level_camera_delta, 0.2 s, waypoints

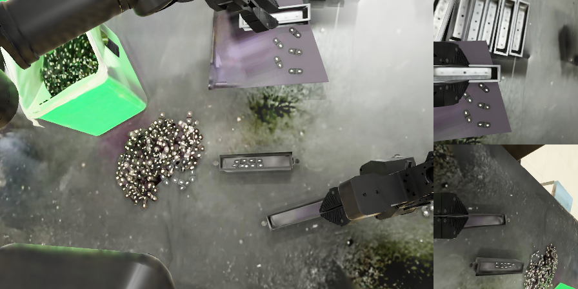R -45 849 54, -62 76 -17, -26 0 97, 2. L -134 825 395, 30 96 0, -2 0 -100, 22. Camera 884, -27 94 19, 96 27 0

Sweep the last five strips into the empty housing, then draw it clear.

R501471510500500500498 L500500500500500500478
